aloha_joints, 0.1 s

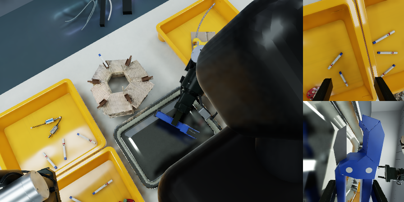R joints -43 -17 10 -46 -85 93 55, 221 -38 53, -41 84 -36, -16 32 93, 47. L joints -10 35 25 -119 39 106 16, 245 396 136, 10 -1 -100, 95 -29 10, 63. Camera 89 156 891, 28 -19 -94, -57 -82 0
[-0.167, 0.608, 0.434, -2.084, 0.688, 1.848, 0.280, 0.99, -0.755, -0.296, 0.172, -0.799, -1.477, 1.631, 0.956, 0.75]

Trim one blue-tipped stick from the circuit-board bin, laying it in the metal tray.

[-0.170, 0.567, 0.447, -2.060, 0.647, 1.834, 0.067, 0.99, -0.755, -0.296, 0.172, -0.799, -1.477, 1.631, 0.956, 0.69]
